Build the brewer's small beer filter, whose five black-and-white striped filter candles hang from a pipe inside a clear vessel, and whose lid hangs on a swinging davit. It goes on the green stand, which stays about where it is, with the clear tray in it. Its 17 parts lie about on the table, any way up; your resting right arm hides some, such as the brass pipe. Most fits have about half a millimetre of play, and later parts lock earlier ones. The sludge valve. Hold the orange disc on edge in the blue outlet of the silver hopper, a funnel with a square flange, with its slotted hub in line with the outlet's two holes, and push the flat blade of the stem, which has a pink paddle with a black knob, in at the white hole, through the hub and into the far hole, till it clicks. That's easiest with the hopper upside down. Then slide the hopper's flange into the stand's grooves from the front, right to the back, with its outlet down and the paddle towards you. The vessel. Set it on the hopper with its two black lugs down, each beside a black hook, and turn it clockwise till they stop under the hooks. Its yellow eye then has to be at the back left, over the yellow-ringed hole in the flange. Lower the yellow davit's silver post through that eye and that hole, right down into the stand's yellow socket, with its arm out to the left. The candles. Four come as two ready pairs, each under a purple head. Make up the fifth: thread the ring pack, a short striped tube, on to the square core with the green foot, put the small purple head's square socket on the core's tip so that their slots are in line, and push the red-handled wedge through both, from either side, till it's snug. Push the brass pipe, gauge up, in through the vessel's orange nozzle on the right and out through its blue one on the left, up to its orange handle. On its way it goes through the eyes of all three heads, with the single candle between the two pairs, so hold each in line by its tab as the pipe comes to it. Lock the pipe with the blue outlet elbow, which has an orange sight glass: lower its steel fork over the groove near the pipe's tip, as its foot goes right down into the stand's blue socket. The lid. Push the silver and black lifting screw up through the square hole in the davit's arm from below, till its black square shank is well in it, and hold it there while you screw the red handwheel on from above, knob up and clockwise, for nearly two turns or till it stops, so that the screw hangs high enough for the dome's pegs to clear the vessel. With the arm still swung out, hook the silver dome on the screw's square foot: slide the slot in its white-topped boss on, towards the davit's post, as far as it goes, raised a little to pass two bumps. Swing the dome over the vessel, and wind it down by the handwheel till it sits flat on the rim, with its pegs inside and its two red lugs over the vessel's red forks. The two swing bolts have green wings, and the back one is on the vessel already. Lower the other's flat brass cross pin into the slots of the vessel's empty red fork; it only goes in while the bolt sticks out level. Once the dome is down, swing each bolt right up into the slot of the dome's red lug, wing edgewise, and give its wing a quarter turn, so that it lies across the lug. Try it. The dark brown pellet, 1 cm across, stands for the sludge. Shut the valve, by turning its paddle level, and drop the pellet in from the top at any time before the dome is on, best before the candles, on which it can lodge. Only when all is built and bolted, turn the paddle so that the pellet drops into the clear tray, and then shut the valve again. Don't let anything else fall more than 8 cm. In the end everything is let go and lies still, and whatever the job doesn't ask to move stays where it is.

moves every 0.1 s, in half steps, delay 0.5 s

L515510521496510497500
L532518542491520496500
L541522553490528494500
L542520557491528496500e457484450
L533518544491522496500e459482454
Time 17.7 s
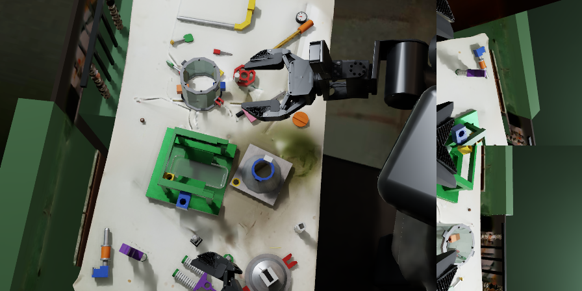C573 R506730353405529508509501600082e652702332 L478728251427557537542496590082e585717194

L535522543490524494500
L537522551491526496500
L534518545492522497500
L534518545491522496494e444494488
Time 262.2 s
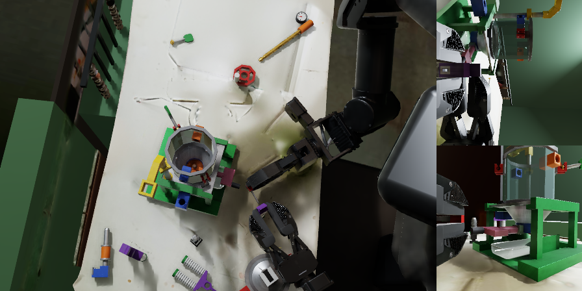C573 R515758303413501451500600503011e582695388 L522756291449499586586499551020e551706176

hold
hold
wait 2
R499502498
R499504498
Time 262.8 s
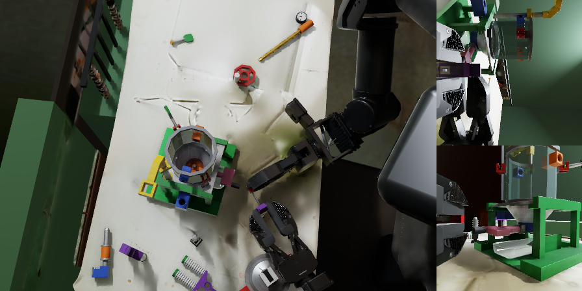C573 R515758303413502450500600503011e582695388 L522756291449499586586499551020e551706176

R501502497
R503502496
R504500494
R504500491
R508500489
R510500488
R500500500500500500490
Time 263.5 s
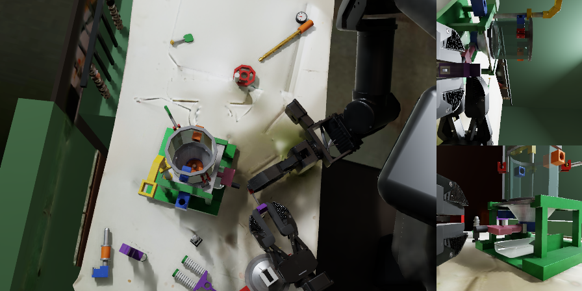C573 R515759302413502450500600503011e582696387 L522756291449499586586499551020e551706176

hold
hold
hold
R497500504
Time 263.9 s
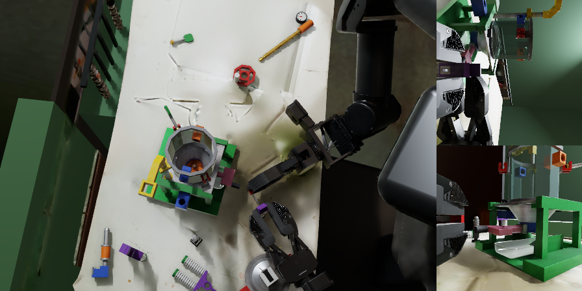C573 R515759302413502451499600504011e582696387 L522756291449499586586499551020e551706176

R494500510
R494500510
R495500507
R496498505
R496498505
R496498505
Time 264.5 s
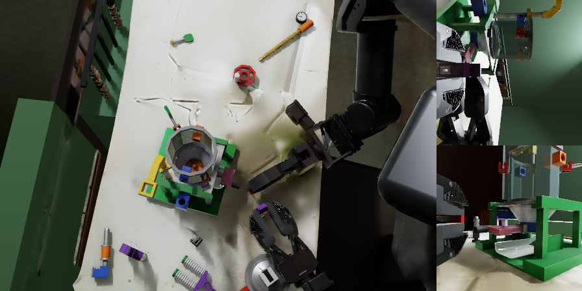C573 R515759302413502450500600504011e582696387 L522756291449499586586499550020e551706176

R496498505
R496498505
R496498505
R497498504
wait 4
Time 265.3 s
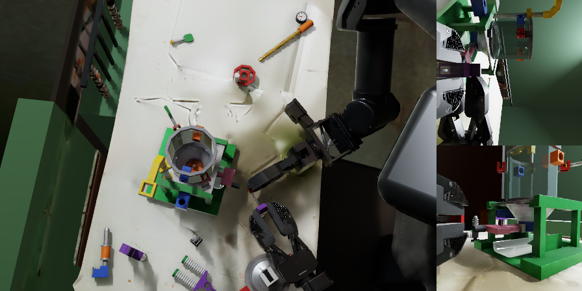C573 R515759303413502450500600504011e582696387 L522756291449499586586499551020e551706176

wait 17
R500500500499496498490
R501502497497492499490
R503504496499492498490
R506504495499494498490
R504504495
R505504497
R504502498
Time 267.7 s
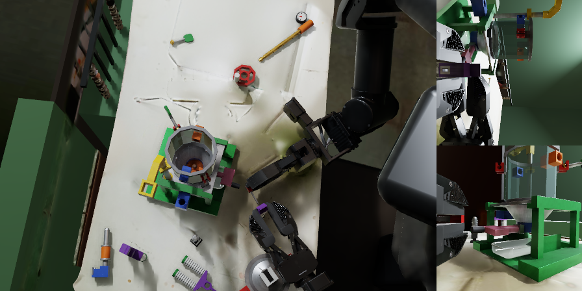C573 R514759303414501449500600503011e582695388 L522756291449499586586499551020e551706176

R504502498
R504502498
R504502498
R504502498
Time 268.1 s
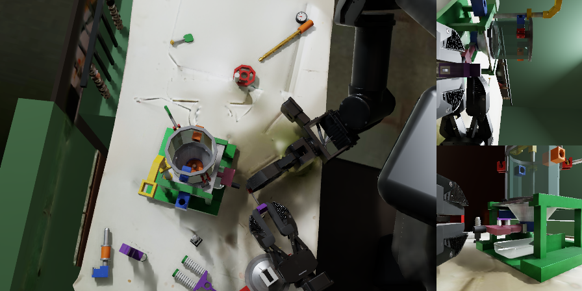C573 R515759303415501447500600502011e581694389 L522756291449499586586499551020e551706176

R504502498
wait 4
R501502497
R503502492
R504502491
R508502489
R508502489
R509500487
R512500483
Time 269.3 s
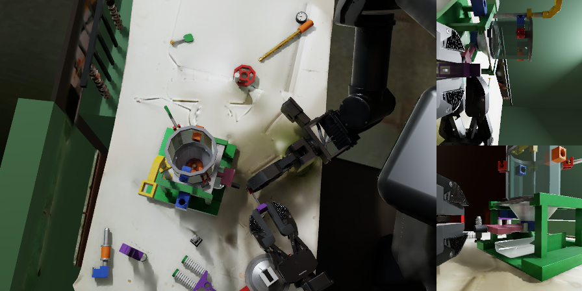C573 R515759302416501446500600502011e581694388 L522756291449499586586499551020e551706176

R513500482
R500500500500500500490
hold
hold
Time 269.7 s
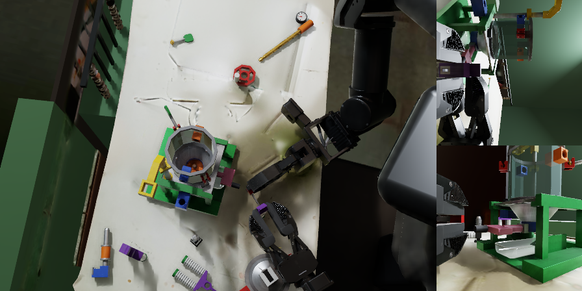C573 R515759302415501447500600503011e581695388 L522756291449499586586499551020e551706176

hold
hold
R497500504
R495500507
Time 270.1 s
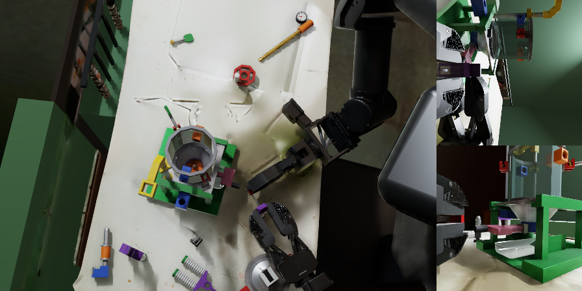C573 R515759302415501447499600504011e581695388 L522756291449499586586499551020e551706176

R495500507
R496500506
R497498504
R497498504
R497498504
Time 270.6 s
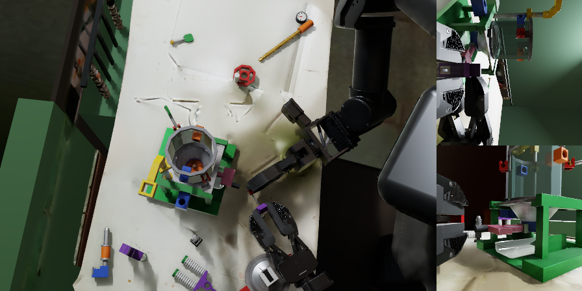C573 R515759302415502447500600503011e581695388 L522756291449499586586499551020e551706176

R496498502
R496498502
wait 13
R505502497499504498490
R511502495498506496490
R516504492497504495490
R513504491
R510504488
R508504489
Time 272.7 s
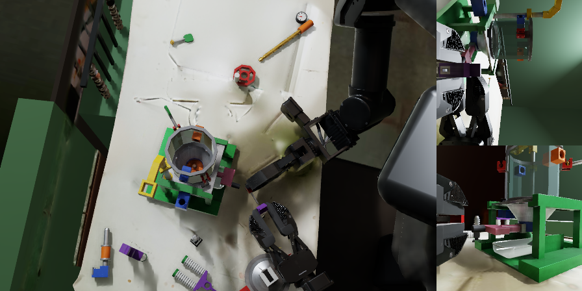C573 R514759303415502448500600504011e581695388 L522756291449499586586499551020e551706176

R509502491
R511502490
R511502490
R511502490
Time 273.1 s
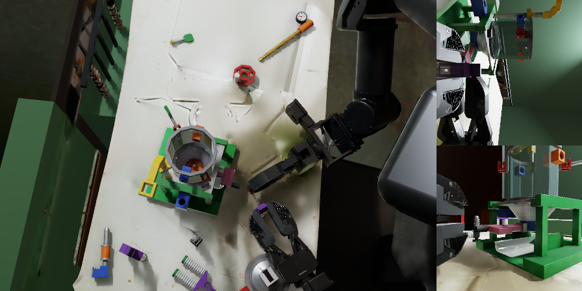C573 R516759302413502450501600503011e582696387 L522756291449499586586499551020e551706176

R511502490
R511502490
R511502490
R510504493
R510504497
R510504497
R510506497
R511504495
R512504489
R513504486
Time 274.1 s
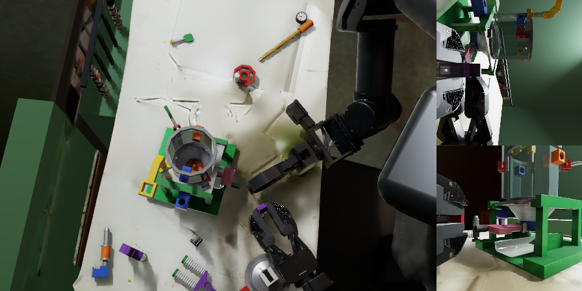C573 R516759302413503451501600503011e582696387 L522756291449499586586499551020e551706176

R514504484
R515504481
R519504479
R520504477
